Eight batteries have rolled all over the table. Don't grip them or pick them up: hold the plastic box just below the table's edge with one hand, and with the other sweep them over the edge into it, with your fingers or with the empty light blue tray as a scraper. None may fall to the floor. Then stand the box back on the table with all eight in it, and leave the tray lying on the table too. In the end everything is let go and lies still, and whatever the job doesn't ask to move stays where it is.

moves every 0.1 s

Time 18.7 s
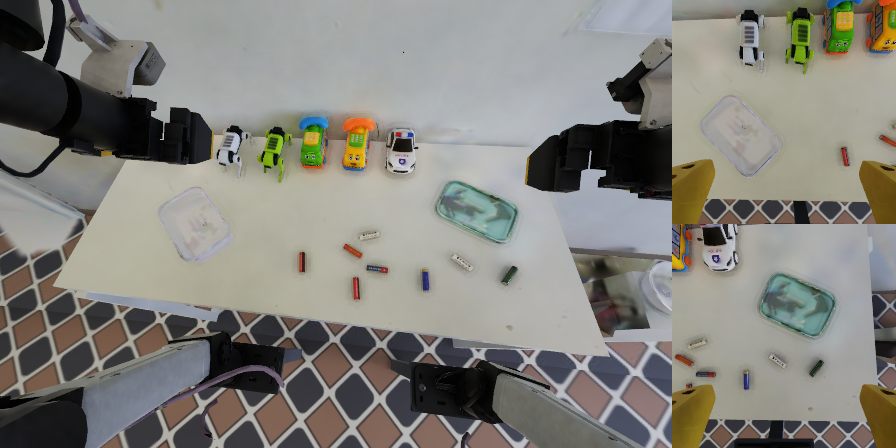C564 R578570301503588547600501490094 L439567319501587549599506487094

R504508502499502500500 L497507502499497500500
R508516504498504500500 L495514503499494501500
R519534510497508500484 L488530507497485502486
R528548514495513500484 L482541509497478504486
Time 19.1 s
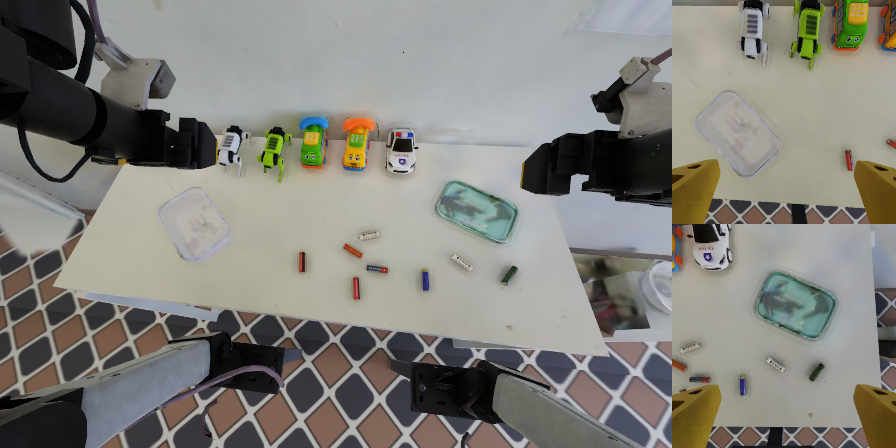C564 R580578303504589545599501488082 L437575321498589546600506494084

R535562514492517501479 L476551510495471504481
R538569515491519502486 L472556509495466505488
R540571514491520502480 L471558511494463504482
R540571513491521503486 L470563511492462504487
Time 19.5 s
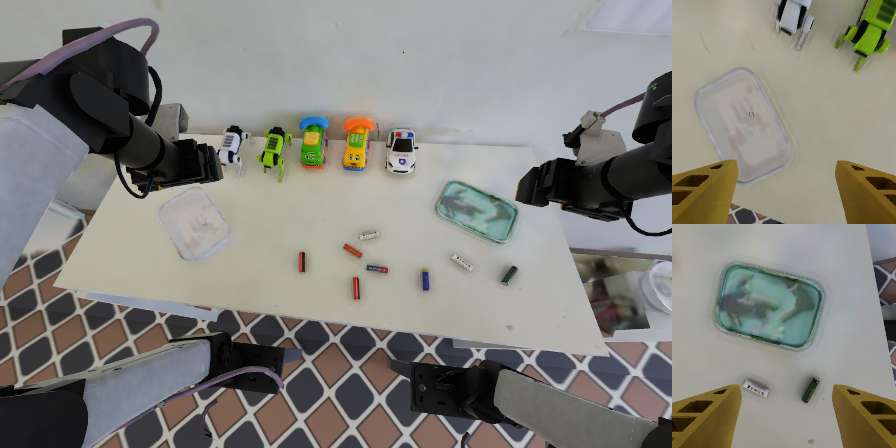C564 R592601309509593537596502471055 L429595325481592535597511524060

R539569513491521503480 L471562512492462503483
R539569513491521503486 L471560511493463503489
R532562510493518502488 L476551508496470503491
R526556506494515502494 L481545505498476503500
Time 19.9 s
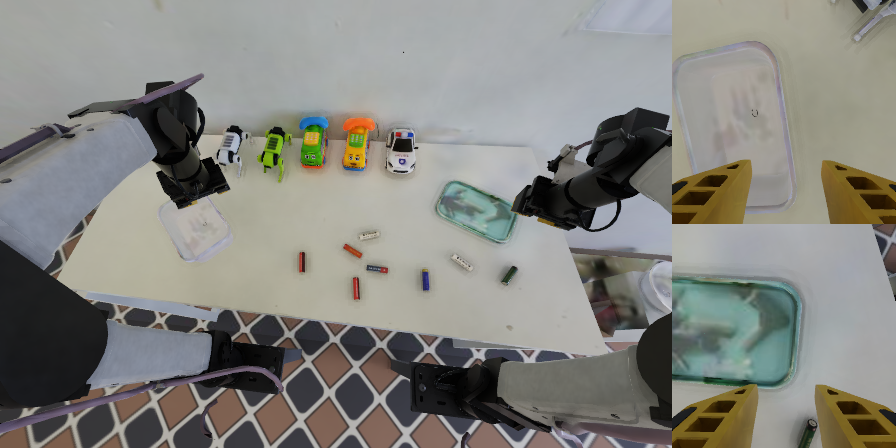C564 R602624314511596526589502455034 L423616328471594518585516551043

R516540501496510501500 L485530501500484503500
R510528499498507500500 L489521500501490502500
R506516498499505499500 L492512500501494502500
R506511499500504499500 L493508500501496502500
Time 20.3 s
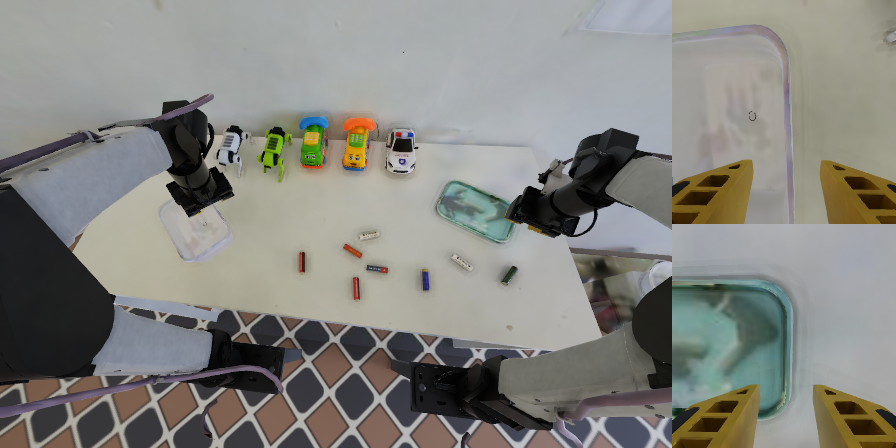C564 R603633314512596524587502451033 L421623328469594516580517558042

R506508499500504499500 L493505500500497502500
R505506498499504499500 L493503500500497502500
R505504498499503499500 L493501501501497502500
R505503498499503499500 L493501501501497502500
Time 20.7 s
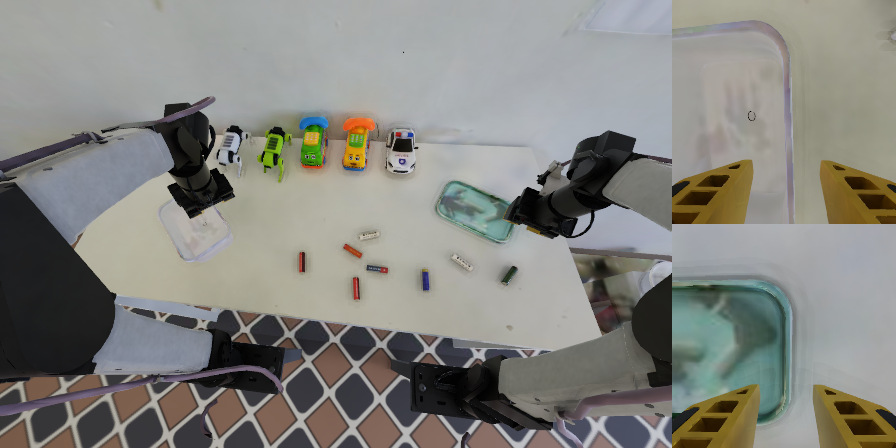C564 R603634314512596524587502450033 L421624328469594515580517558042

R505503499499503499500 L494501501501498502500
R505503499499503499500 L494500501500498502500
R505503499499503499500 L494500501500498502500
R505503499500503499500 L493500501501498502500
R505502499500503499500 L494499501501498502500
R504502499 L494499501501498502500
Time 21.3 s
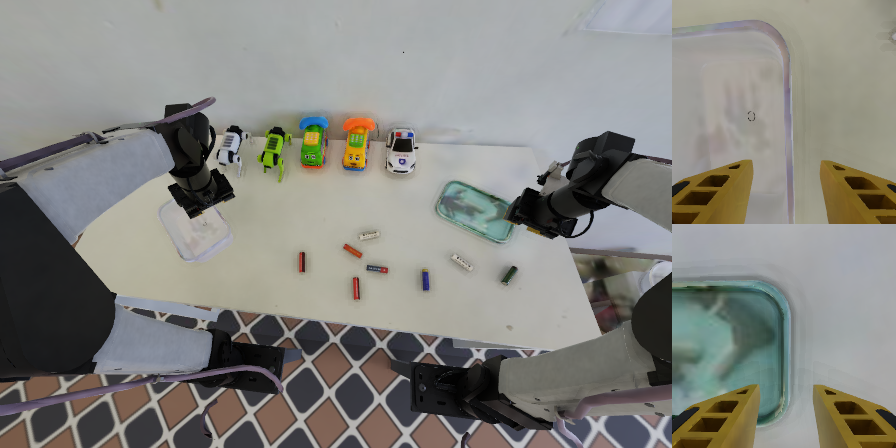C564 R604634314512596524587501450033 L421624328469594515579517558042

R504502499 L494499501501498502500
R504502499 L494499501501498502500
R504502499 L494499501501498502500
R504502499 L494500501
R504502499 L496500500
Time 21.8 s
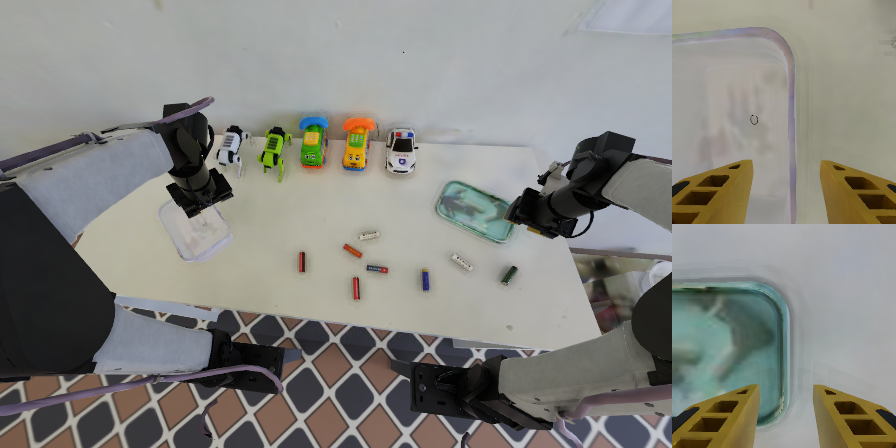C564 R604634314513596524586501449033 L420624328467593516579518559042

R503502498 L498500500
R502501499
hold
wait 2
R501501502 L499503500
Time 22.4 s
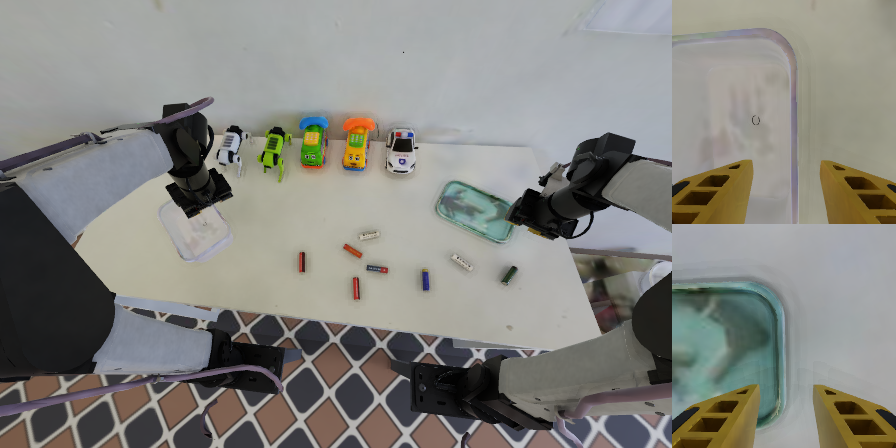C564 R604634314513596523586501448033 L420624328467593516578518560042

R501503504500499500500 L499506500
R501502504 L499507500
R502501506500499500495 L500509499
R502500508501498499495 L499509500499499500500
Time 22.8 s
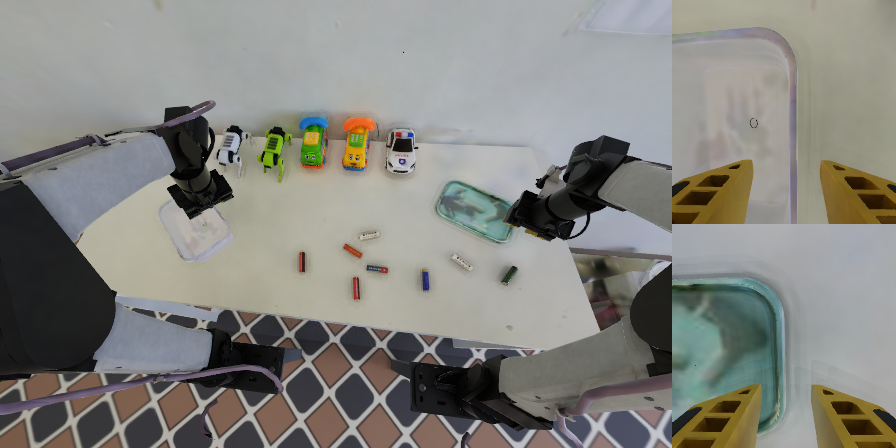C564 R604637313512597521586501448030 L419626329467593516578518560042

R503499509 L499508499
R503497511502498499500 L499508499
R503497512502497499500 L499509500
R503495512503497499500 L500508500
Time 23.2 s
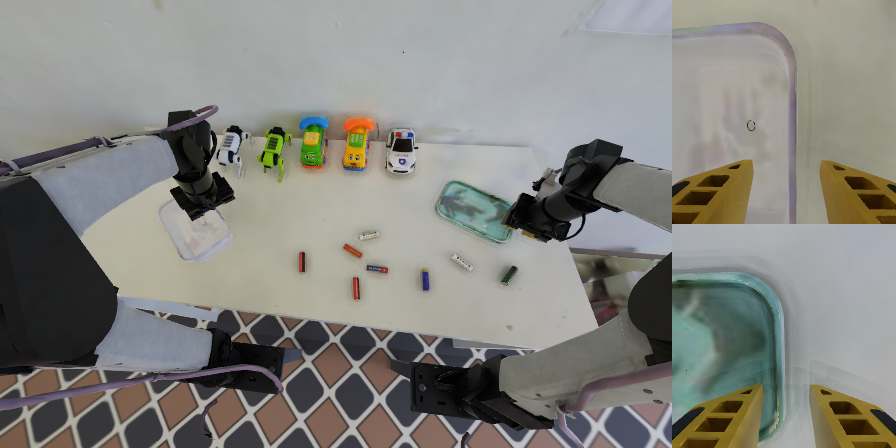C564 R604639313511597520586500448029 L419628329467593516578518560042

R504494513504497498500 L500509499
R504493513504497498500 L500509499
R503494511503497498500 L500508499
R502495509503497499500 L500509498
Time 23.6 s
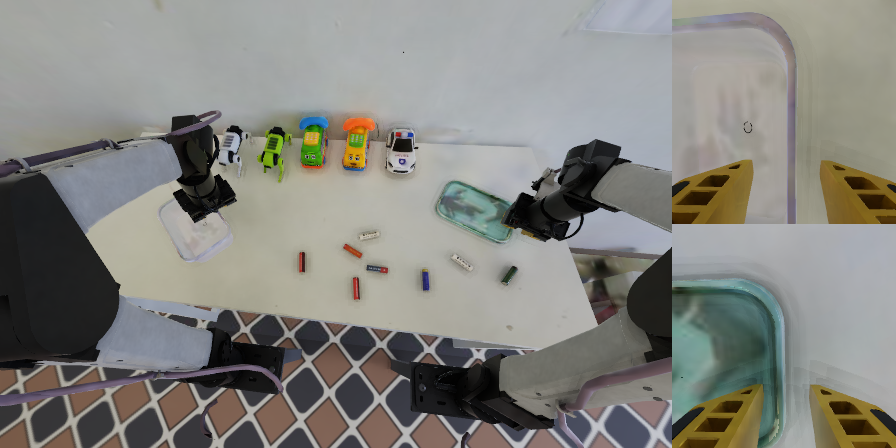C564 R605640314512597521586500448029 L419630329467593515578518560042

R502496510503498499500 L500509499
R501496509502498499500 L500508499
R501498507502498499500 L500508499
R501498507502497499500 L500509499
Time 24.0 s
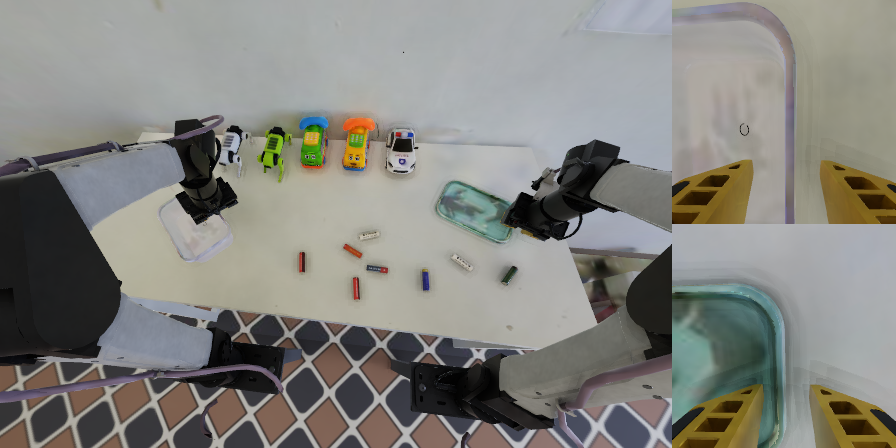C564 R605640315512597522586501449029 L419633329467593516578518561042

R500498507502497499500 L500508499
R500499505 L500509498
R499501505 L500509499
R499501504 L500508499
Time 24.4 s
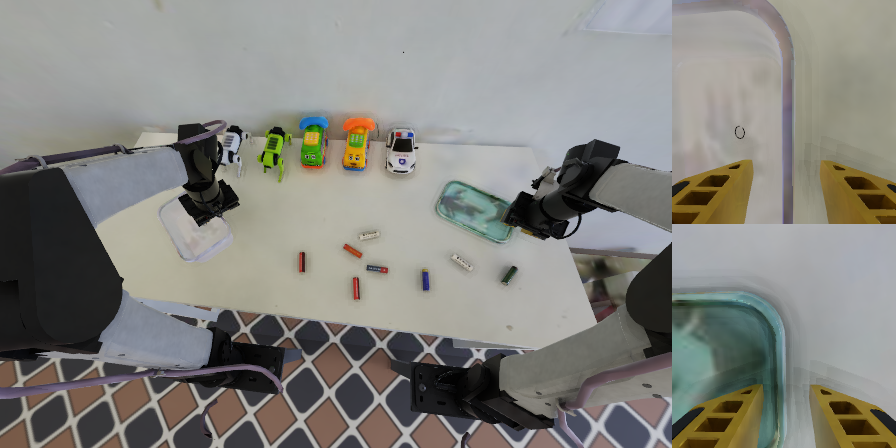C564 R606640316513597523586501449029 L419635329467593516578518560042

R499502503 L500506498
R498503502 L500503499
R498505502 L500502499
R497507501
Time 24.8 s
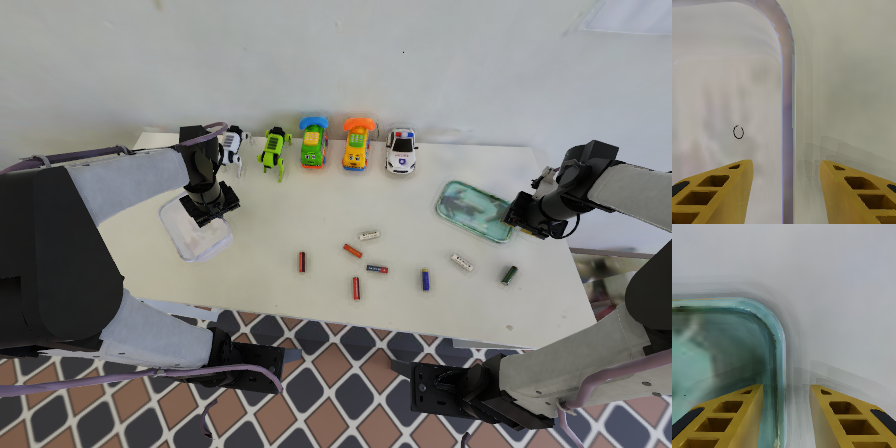C564 R606641317513596524586501449029 L419636328467593515578518560042

R497507500
R497508500
R500500500500500500500 L500500500
R500500500
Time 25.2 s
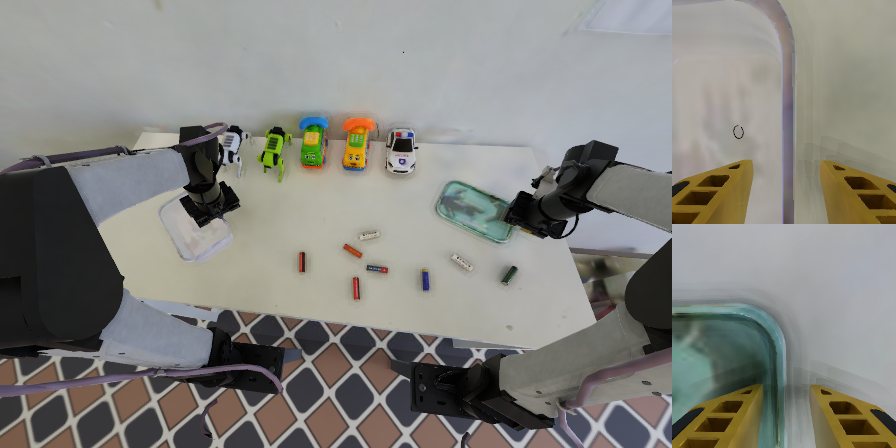C564 R606641317514596525586501449029 L419636328467593515578518560042

hold
hold
R500500500500500500471 L500500500500500500460
R500500500500500500471 L500500500500500500460
R500500500500500500492 L500500500500500500482
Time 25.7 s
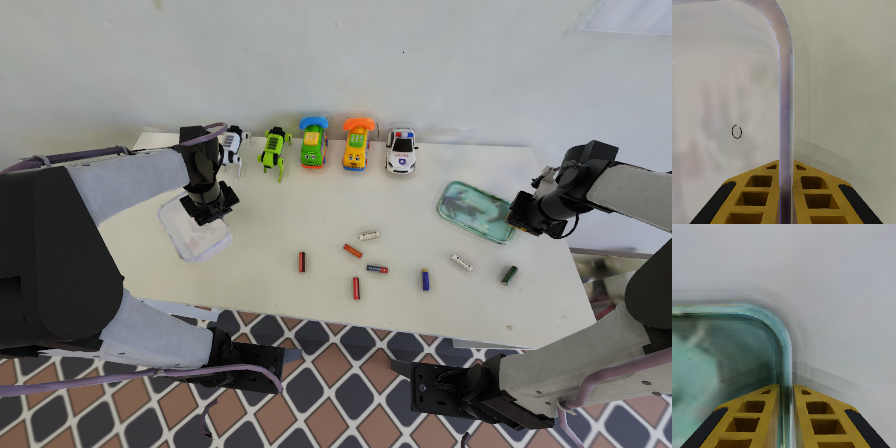C564 R606641317514596525586501449007 L419636328467593515578518561001

R500500500500500500494
R500500500500500500494
R500500500500500500494
L500494500
L500488500
L500476501
L500466503
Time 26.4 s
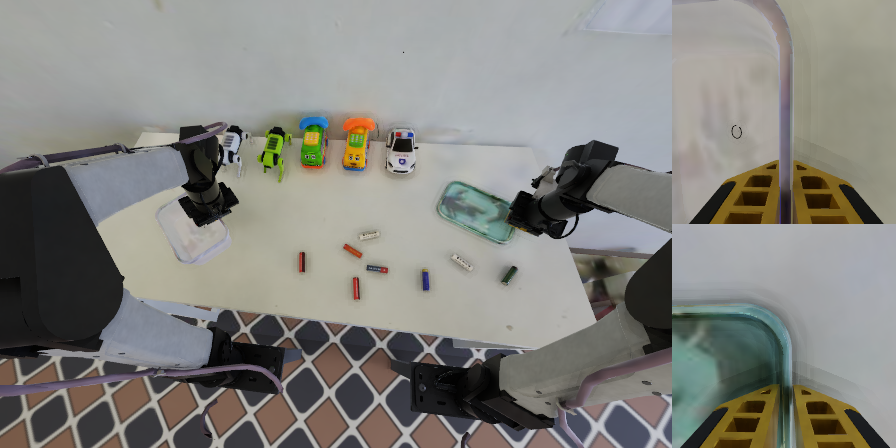C564 R606641317514596525586501449007 L419635326467594510578521560002

L499464509505500500498
L499460514508500501498
L499461514508500501498
L499464512508500501498
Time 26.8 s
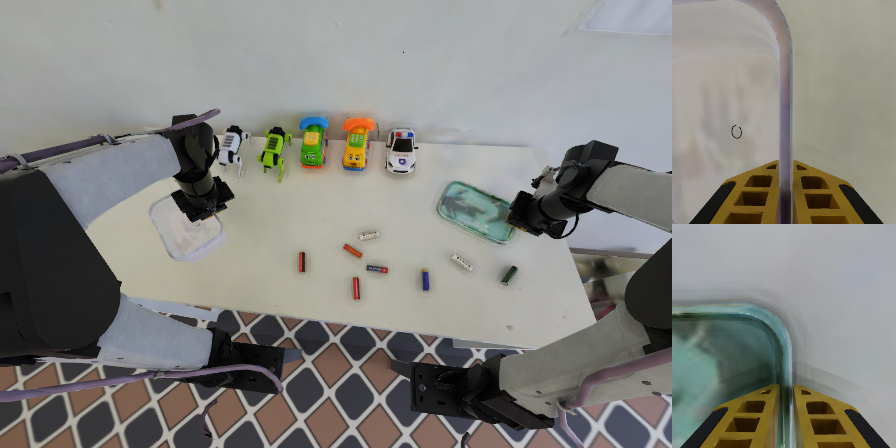C564 R606641317514596525586501449007 L419629326467594509577521560002

L499467511507501501498
L499469510507501501499
L499471510507501501498
L499472510507501501498
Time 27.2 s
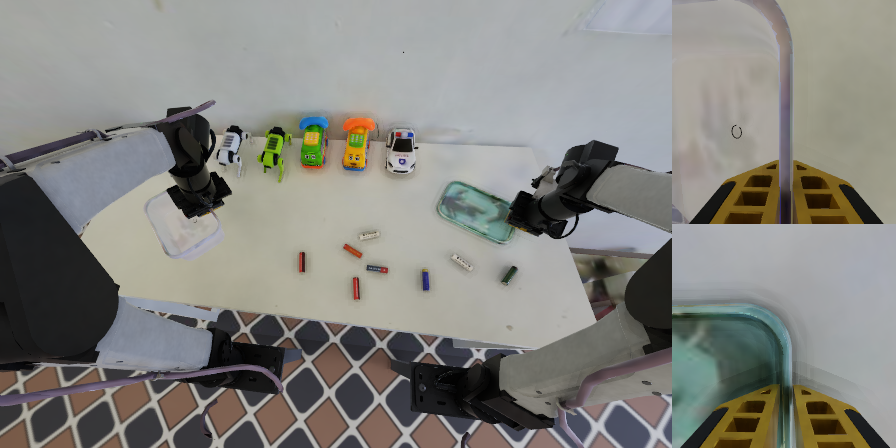C564 R606641317514596525586501449007 L419626326467594509577521560002

L499471509507501501498
L499470509507501501498
L499471509507501501498
L499474510507501501498
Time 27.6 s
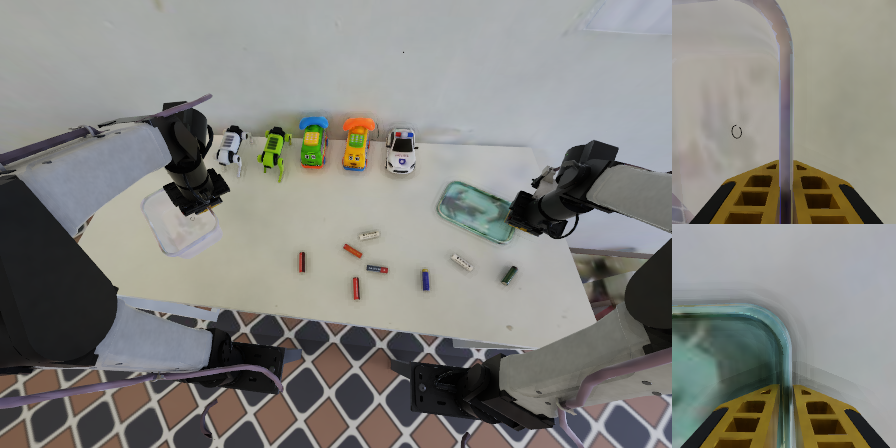C564 R606641317514596525586501449007 L419623326467594510577521560002

L499477509507501501499
L500479508506501501499
L500479508506501501498
L500479508506501501498
L499479509506501501499
L499479509506501501499
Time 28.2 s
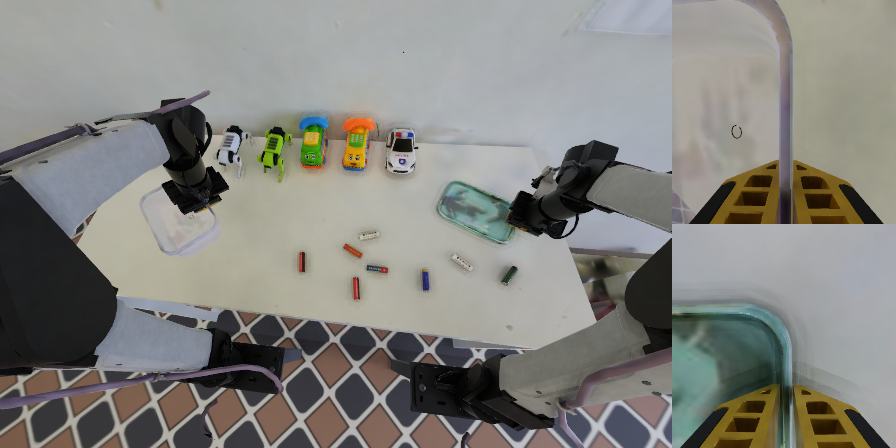C564 R606641317514596525586501449007 L419622327467594510577521560002

L500482507506501501498
L500486504504500500499
L500488504504500500498
L500488504504501500499
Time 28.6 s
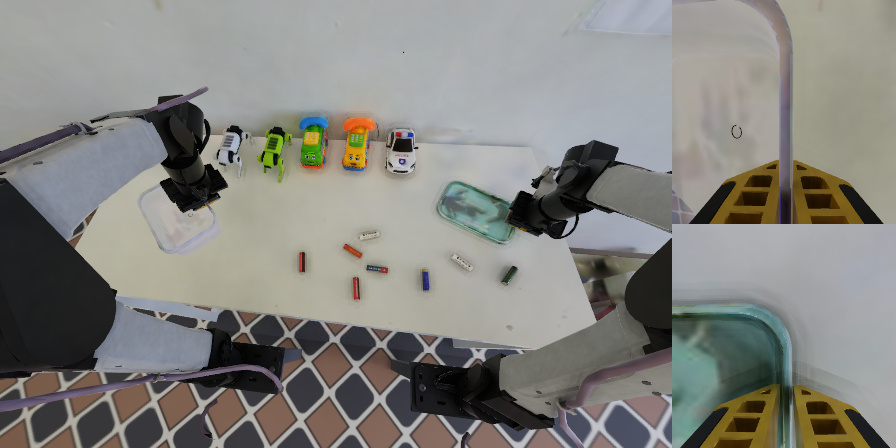C564 R606641317514596525586501449007 L419621327467594512577520560002

L500488505504501500499
L500488505504501500498
L500488505504500500499
L500488505504500500498
L500488505504501500498
L500488505504501500499
L500488505504501500499
L500488505504500500498
L500488505504500500498
L500489504504500500499
L500491503503501500498
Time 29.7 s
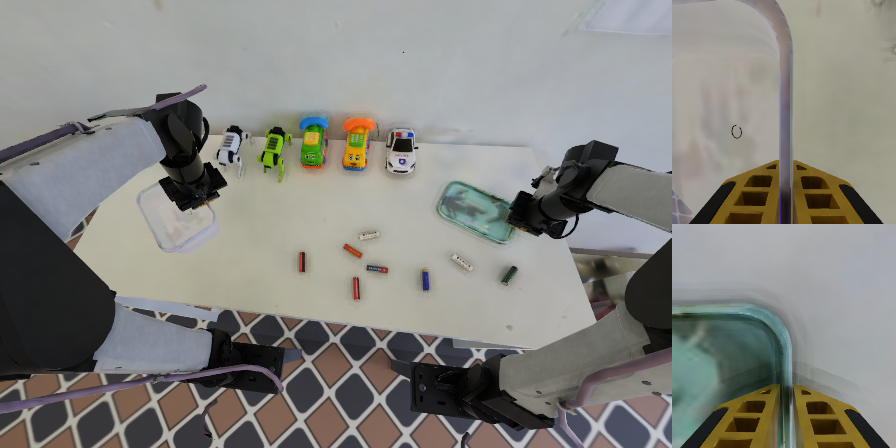C564 R606641317514596525586501449007 L419620328467593513577519560002

L500492503
L500493503
L500493503
L507493499502504500498
L513494495502508500498
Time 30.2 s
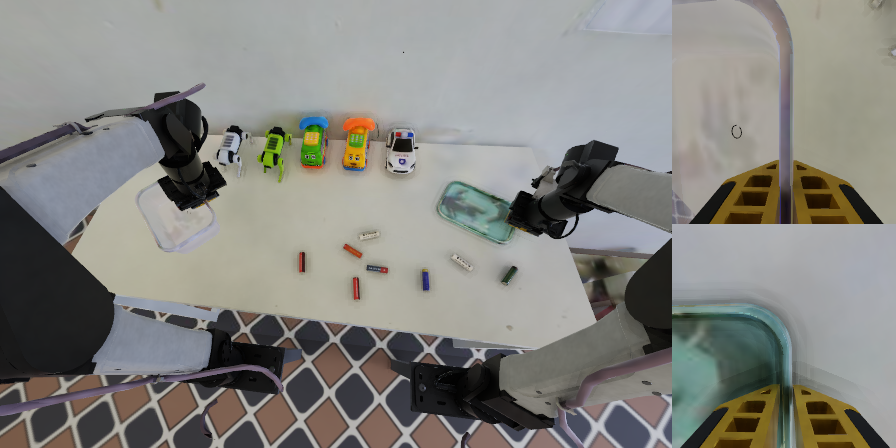C564 R606641317514596525586501449007 L419618328467593514577518561002

L531496484502519500499
L546503472500528500499
L559508465498536500498
L561509463498539500498
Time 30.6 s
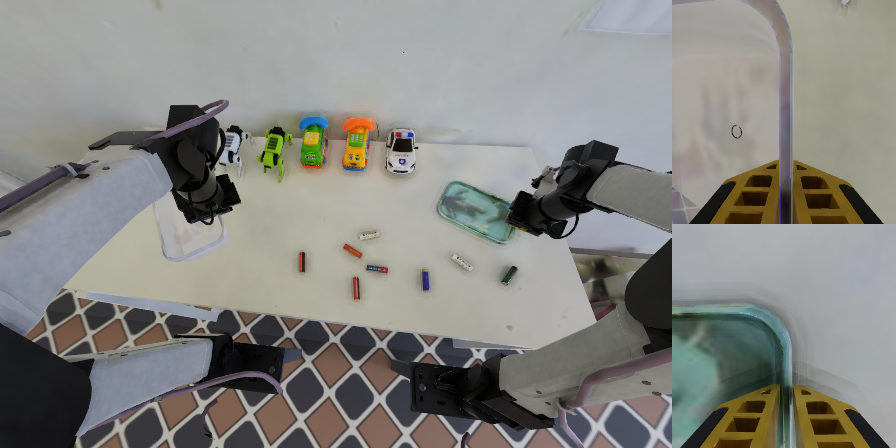C564 R606641317514596525586501449007 L430617321470592524588517543002

L562509462497541500498
L562510462497541500498
L562510462497541500498
L561512459496540501498
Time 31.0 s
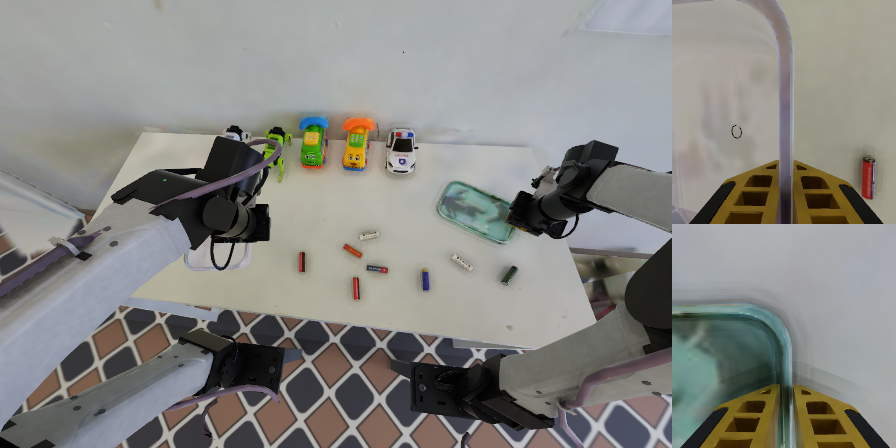C564 R606641317514596525586501449007 L454617309485592537599517497002

L558512456496540502498
L555513454496539502498
R498491500 L549512450497539502499
R496483501 L545512448497538502498
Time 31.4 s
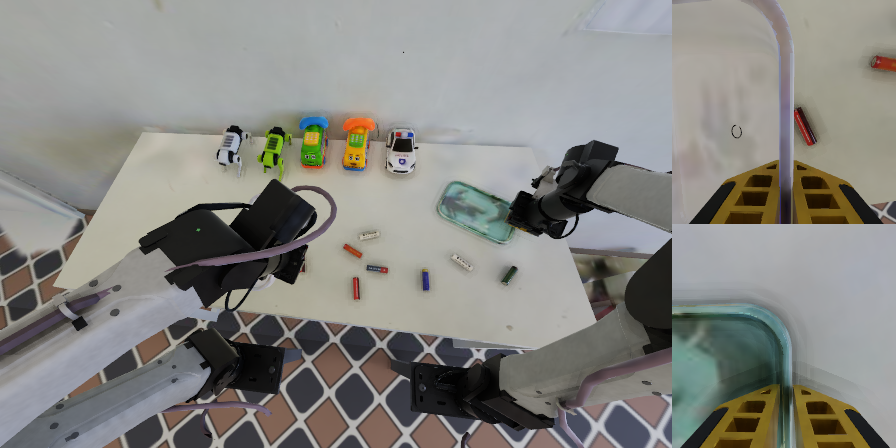C564 R606641317514596525586501449007 L472618297500592540590517460002

R485464505500497500494 L538512443497538503498
R475446512502494499494 L534512440497538503499
R454447525506485497494 L527512434497538504498
R438454539511478496494 L522512432498537504499
